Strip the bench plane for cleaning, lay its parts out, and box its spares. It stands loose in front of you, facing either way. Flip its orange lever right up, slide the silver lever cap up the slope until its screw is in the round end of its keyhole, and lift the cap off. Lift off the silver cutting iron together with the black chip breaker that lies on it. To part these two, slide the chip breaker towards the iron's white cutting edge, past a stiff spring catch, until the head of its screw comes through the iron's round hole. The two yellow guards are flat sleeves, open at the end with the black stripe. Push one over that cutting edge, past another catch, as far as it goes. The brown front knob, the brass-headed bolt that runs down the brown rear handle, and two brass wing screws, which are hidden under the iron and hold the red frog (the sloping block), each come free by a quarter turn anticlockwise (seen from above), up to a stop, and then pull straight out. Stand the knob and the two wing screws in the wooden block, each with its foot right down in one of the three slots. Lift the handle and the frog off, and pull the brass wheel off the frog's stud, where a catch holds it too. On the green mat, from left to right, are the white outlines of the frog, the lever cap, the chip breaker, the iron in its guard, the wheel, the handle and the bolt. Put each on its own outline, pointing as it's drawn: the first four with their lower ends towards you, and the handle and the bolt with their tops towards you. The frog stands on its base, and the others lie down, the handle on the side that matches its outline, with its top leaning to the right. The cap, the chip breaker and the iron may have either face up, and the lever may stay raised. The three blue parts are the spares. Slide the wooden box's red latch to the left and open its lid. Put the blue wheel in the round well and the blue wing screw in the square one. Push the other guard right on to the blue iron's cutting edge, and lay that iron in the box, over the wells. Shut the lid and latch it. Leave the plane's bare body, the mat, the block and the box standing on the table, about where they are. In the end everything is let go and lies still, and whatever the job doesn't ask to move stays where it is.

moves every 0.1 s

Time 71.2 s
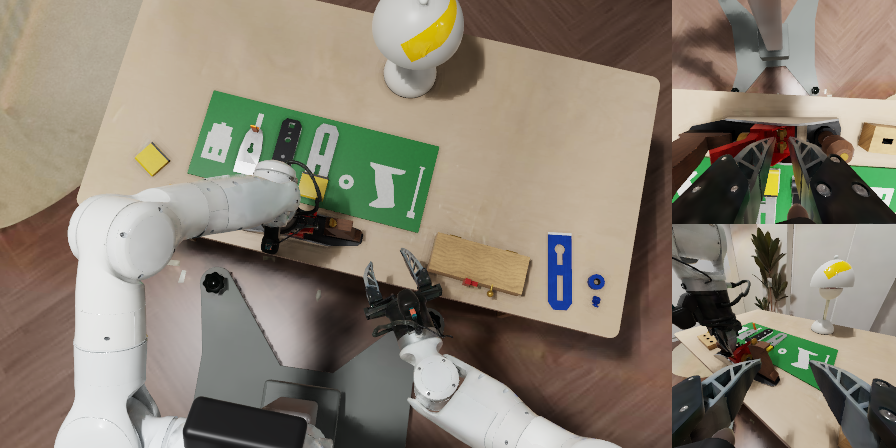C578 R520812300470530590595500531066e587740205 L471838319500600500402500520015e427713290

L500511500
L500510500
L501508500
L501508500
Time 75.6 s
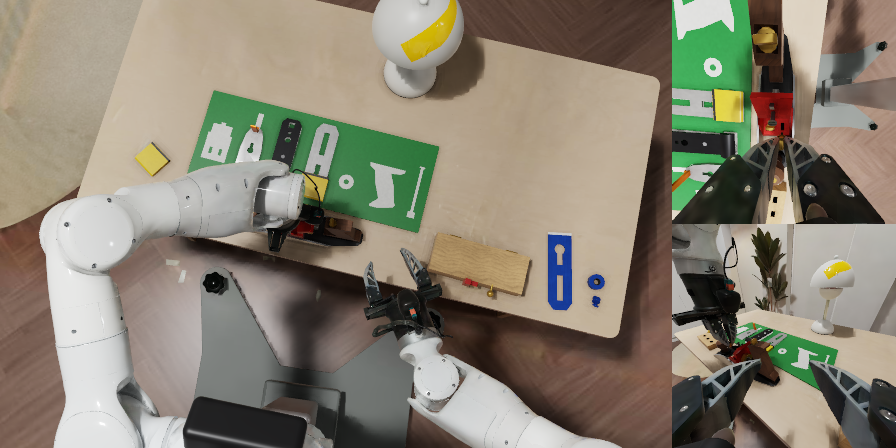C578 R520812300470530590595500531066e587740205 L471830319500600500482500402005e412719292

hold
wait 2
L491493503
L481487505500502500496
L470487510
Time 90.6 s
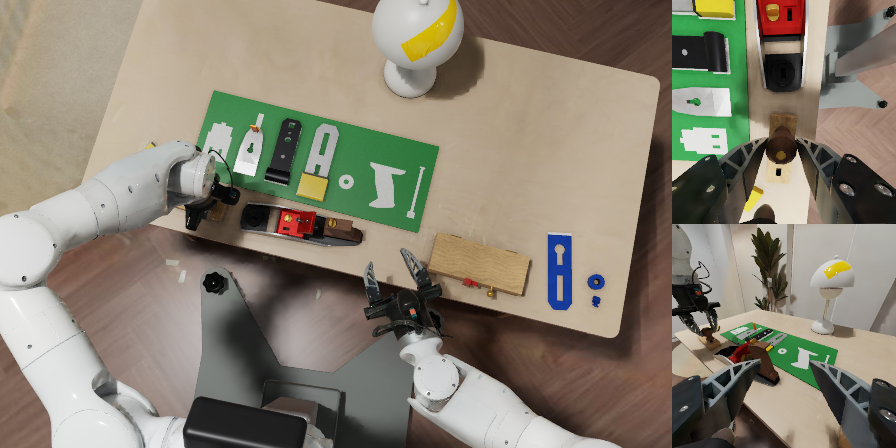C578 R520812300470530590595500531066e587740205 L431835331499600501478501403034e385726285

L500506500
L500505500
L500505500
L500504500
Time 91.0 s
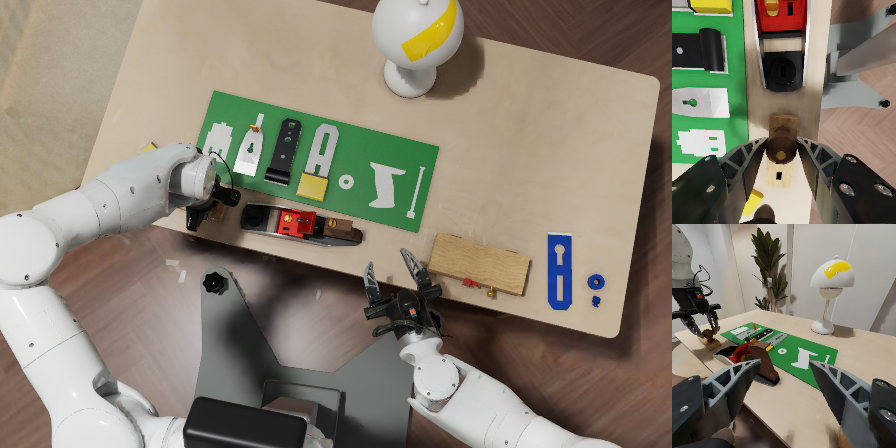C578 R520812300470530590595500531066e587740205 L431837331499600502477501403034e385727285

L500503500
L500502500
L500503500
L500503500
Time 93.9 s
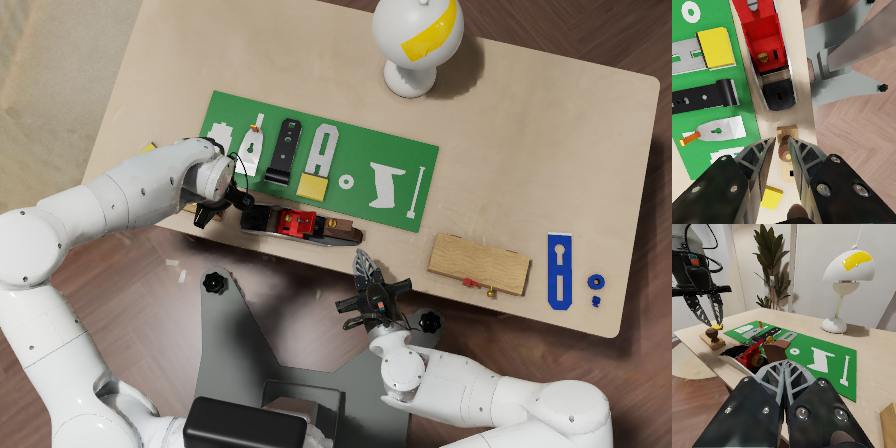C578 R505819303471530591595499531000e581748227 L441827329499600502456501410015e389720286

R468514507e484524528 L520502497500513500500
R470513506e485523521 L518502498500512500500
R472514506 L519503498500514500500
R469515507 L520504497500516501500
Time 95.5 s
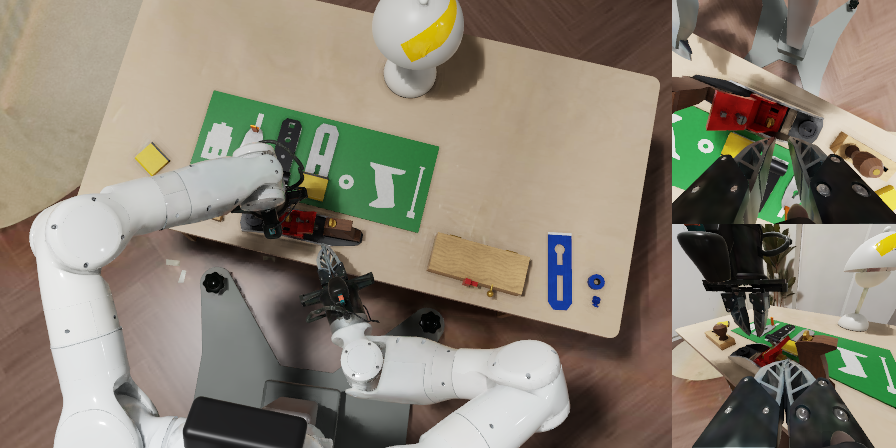C578 R489826307470530590595500531000e571760240 L466831326500600501401500484015e408722292

L510504498500517500500e506507502
L506503499500510500500e502506502
L507502499500508499500
L507502500500511500500
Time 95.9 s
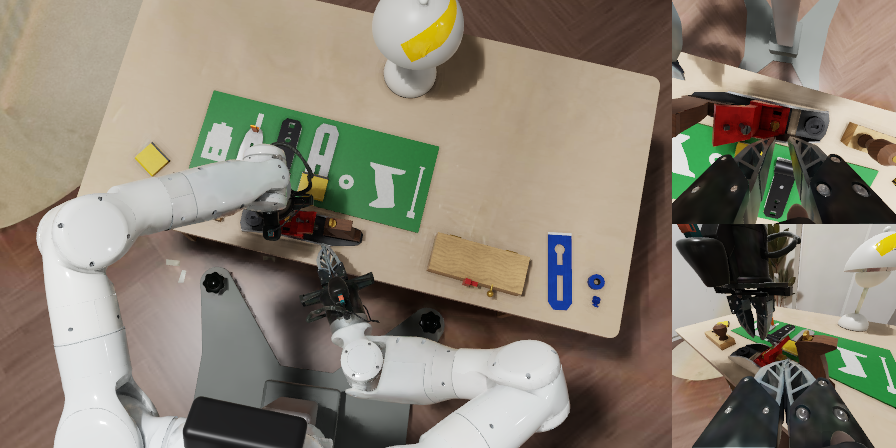C578 R489826307470530590595500531000e571760240 L469832325500600501400500501015e410723293

L508502498499512500500
L508502499500513500500
L508502499500513500500
L506502498500508500500
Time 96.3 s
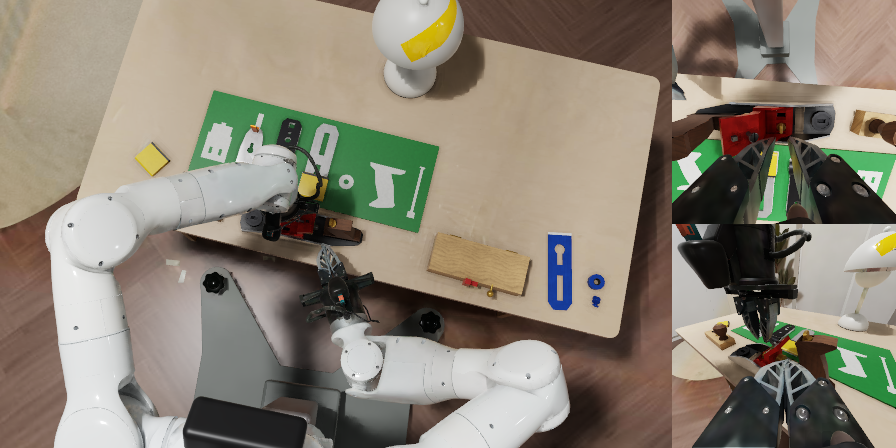C578 R489826307470530590595500531000e571760240 L471833325500600500402500518015e413724293

L503501500
hold
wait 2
L500510498
L500517498499499499500
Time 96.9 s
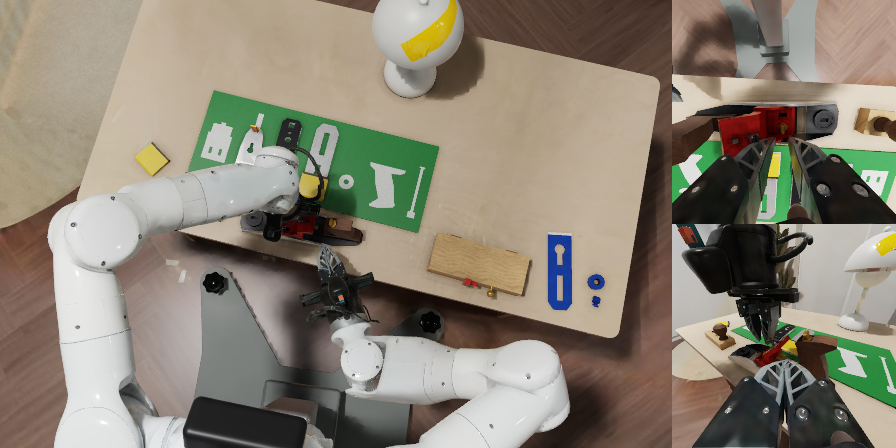C578 R489826307470530590595500531000e571760240 L472835325501600501402500520015e413725293

L499517497
L499514499
L500512500
L499510500
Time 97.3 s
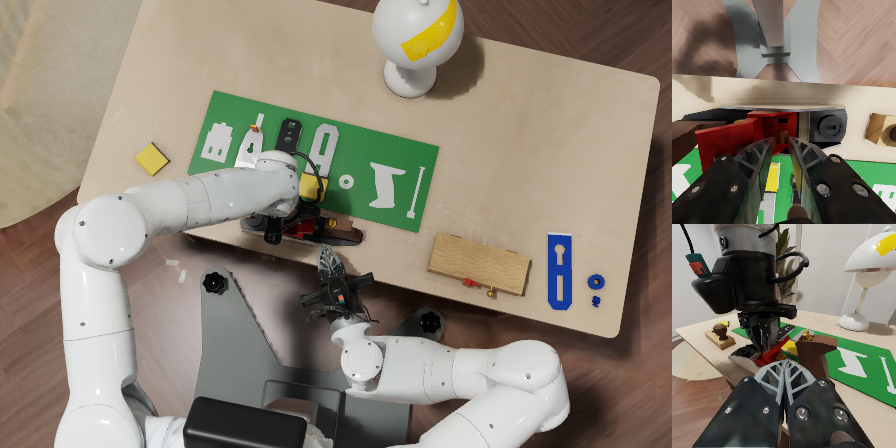C578 R489826307470530590595500531000e571760240 L472840324501600500402501519015e414728294

L499508500
L500508500
L500508500
L500508500
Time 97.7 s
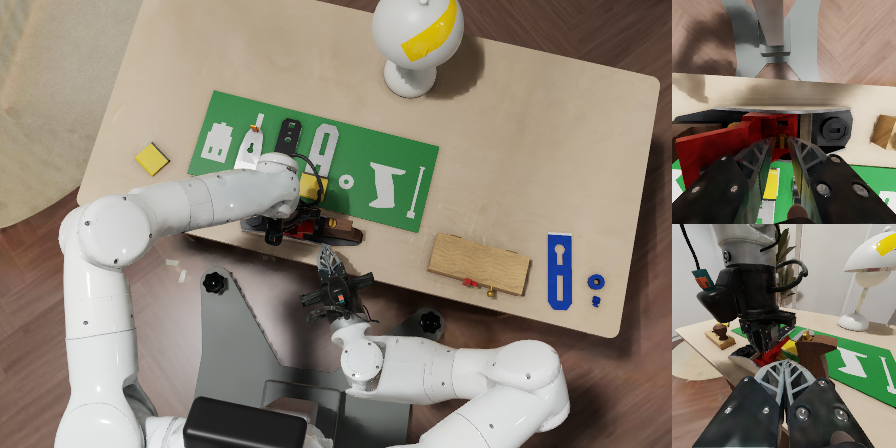C578 R489826307470530590595500531000e571760240 L472843324501600500402501519015e415730294

L500506500
L500503500
hold
hold
hold
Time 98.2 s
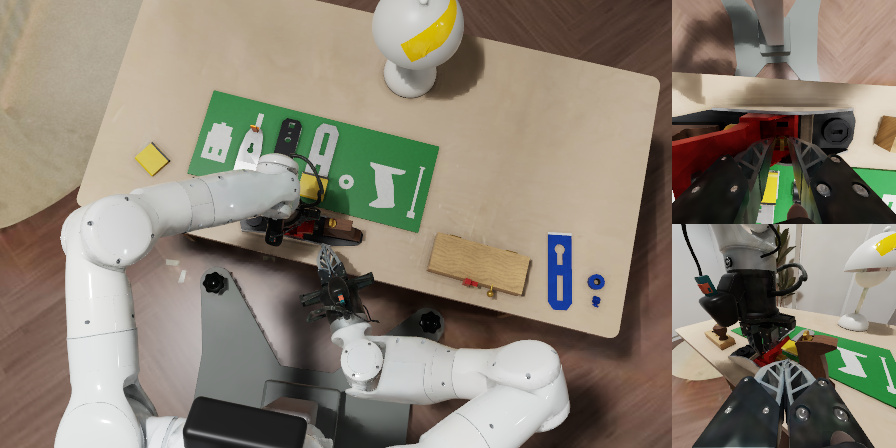C578 R489826307470530590595500531000e571760240 L472844324501600500402501519015e416731294

L500500500501500500485
L500500500500500500485
L500500499500500500495
hold
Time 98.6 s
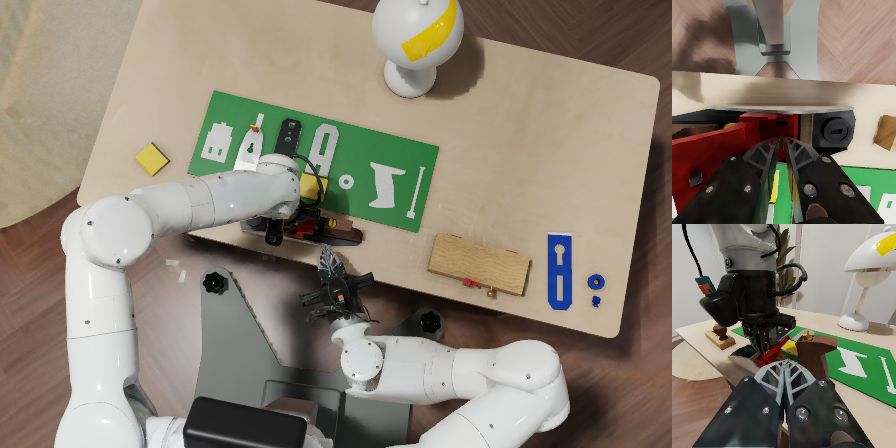C578 R489826307470530590595500531000e571760240 L472844325501600500402501519004e415731294

hold
L499500499500487500496
L499500499500474500496
L500500499499470500496
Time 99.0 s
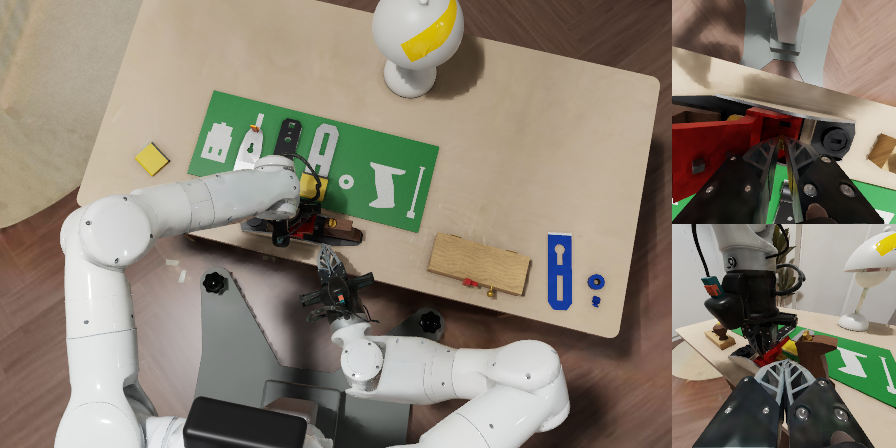C578 R489826307470530590595500531000e571760240 L472844325500600501400501494004e415732294

L500500499499470500496
L500500499500470500496
L500500500500470499496
R498500503 L500500499499470499496e491513499
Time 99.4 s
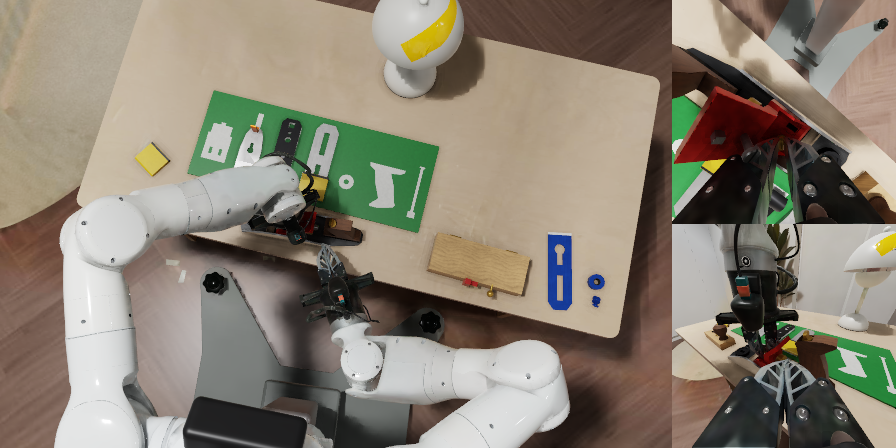C578 R489826307470530590595500531000e571760241 L472844324500600501413501451004e413734294

R496501505500499500500 L500500499499470500496e491514499
R495502509 L501500499499469499496
R495503511500498500500 L501500499500469499496
R495502513 L500500500500470500496
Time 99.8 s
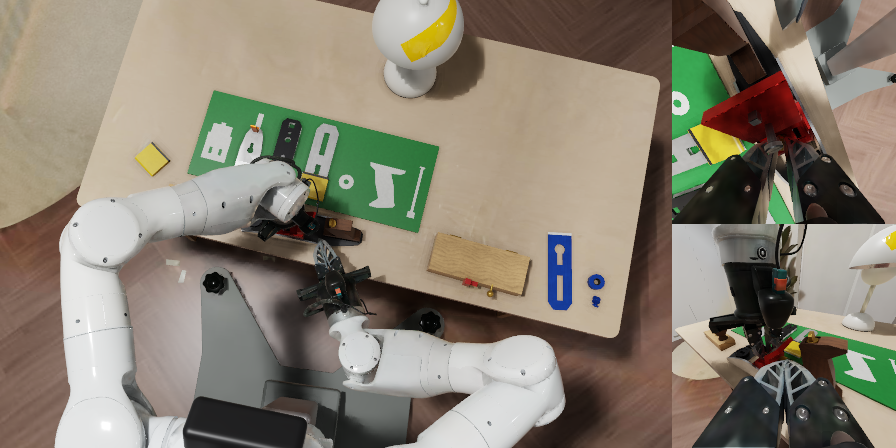C578 R487828311469531590594500533000e570760242 L472844324500600501443501418005e410739294

R496502515 L500500499499470500496
R496502512 L500500500499469499496
R497501509 L501501500500470499496
R498501504 L501500499500483500496
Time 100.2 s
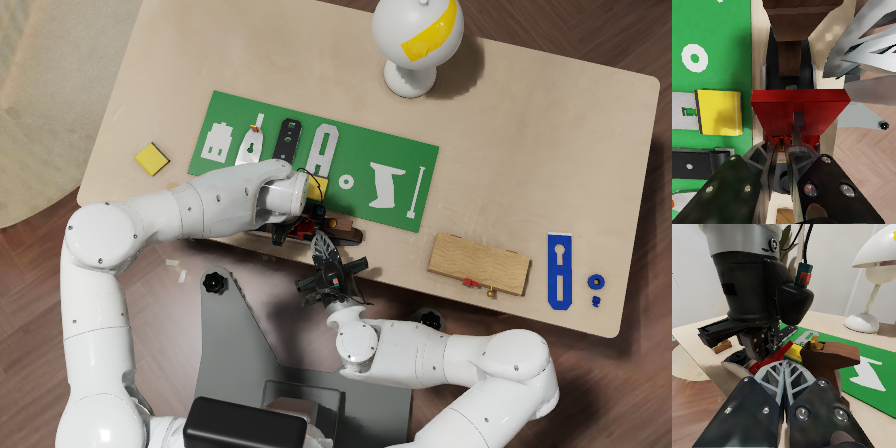C578 R486829315469531590594500533000e568761245 L472844324500600501480501402005e408744293

R499500501 L501498499499495500496
L500496500
L500495500
L501492500
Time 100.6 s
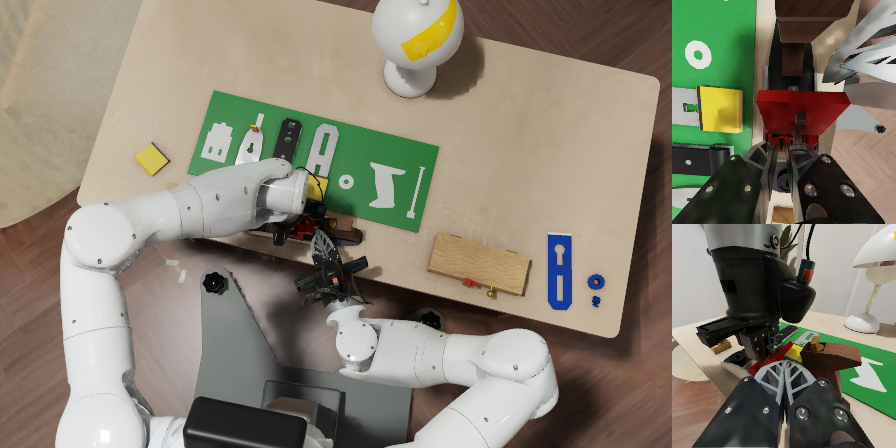C578 R486829315469531590594500533000e568761245 L472843324500600500483500401005e408744293

L500489500
R500499497 L500486500
R502498494 L500484500e499483501
R504496488 L500483501e499481501
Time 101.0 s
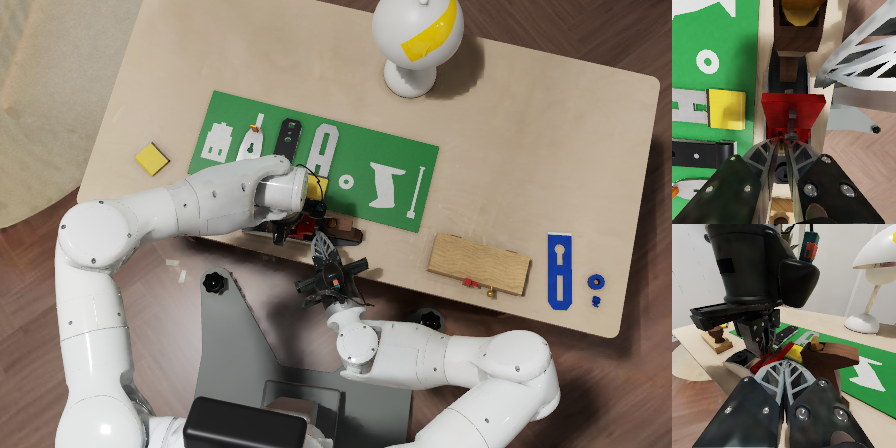C578 R487828313468530590594500533000e569760244 L472838324501600499483499401005e407740293

R505496486 L498485503
R504496488 L500488501
R503497490 L499490500
R503497492e505501491 L498492501
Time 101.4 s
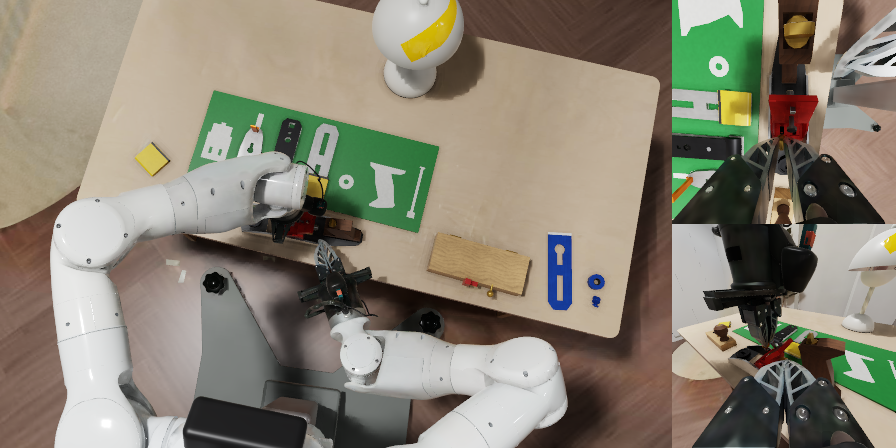C578 R488826309468530590594500533000e571760241 L472834324500600500482500402005e407736293

R503497493e505501491 L498493501e501487500
R502497493 L499493501e502486500
R502497493 L499493503
R503499493 L500494501
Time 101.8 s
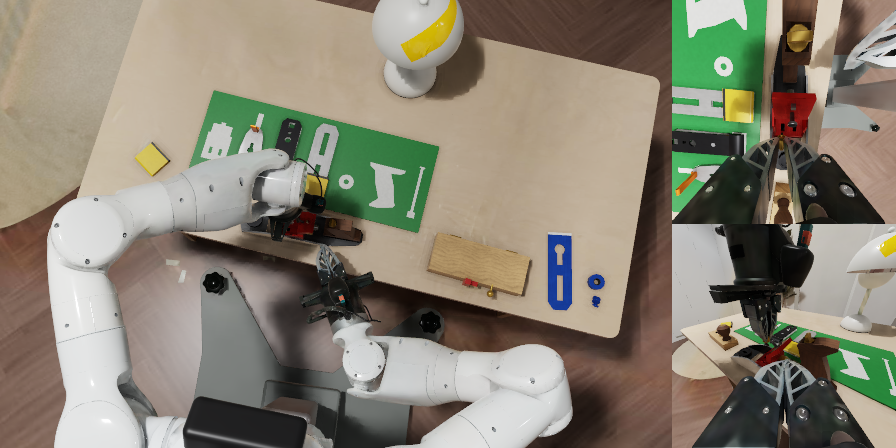C578 R489825306468530590594500533000e573760239 L472831324500600500483500401005e408732293

R502500495 L500496500
R500500498 L499498500
hold
hold
R507490501497497498540 L490492502500501500496
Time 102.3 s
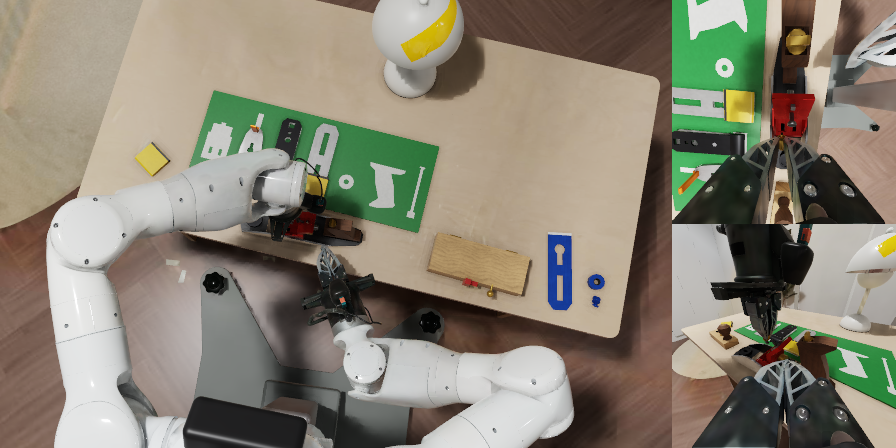C578 R490825305467532589594500534005e574758237 L472830324500600500482500402005e407731293

R513480503494494497540 L480485504
R521473508494492496539 L470484508501501500496
R523475508494491496519 L466488508501502500496
R525477509495492496507 L465491508
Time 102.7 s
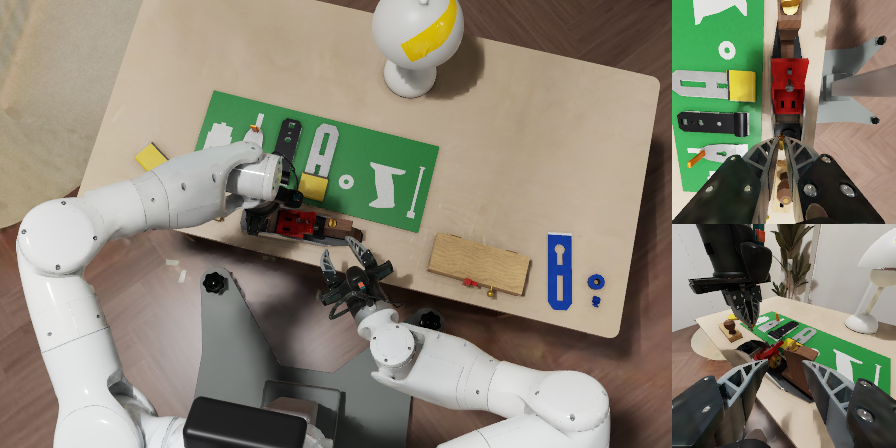C578 R497818307459543580589499546048e582745227 L460825326501600500480500402005e398726290

R523480508495491497500 L465493508500502500496
R522482508495490497500 L464494508
R522484509496491497500 L465495508501501501496
R521486509496491498500 L465497508501502501496
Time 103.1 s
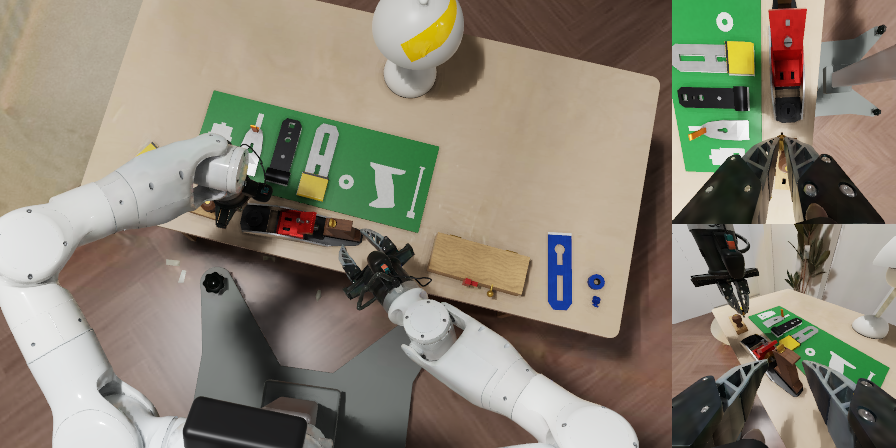C578 R504812308449551569580501559049e585737217 L446823329501600500476501403005e389723286

R519487509496490498500 L464498508
R519487509496491498500 L464499508500501500496
R517488508497490499500e501498494 L465501508
R516489508497489499500e500499499 L463502509500501500496
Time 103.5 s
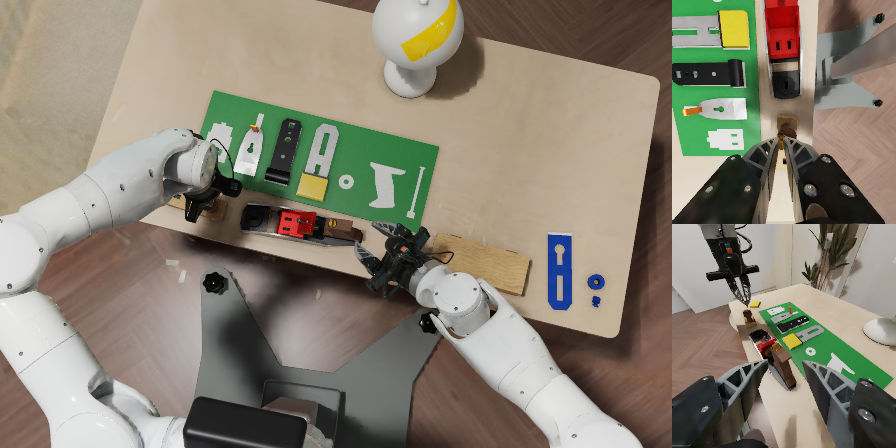C578 R510808310439557556570504572049e586734214 L433823332501600500473500404005e382723282

R517491507496490499500 L464503508500501500496
R515491507497490500500 L465506508501501501496
R514491507497489500500 L465510508501501501496
R513493506497489500500 L466512507500501500496
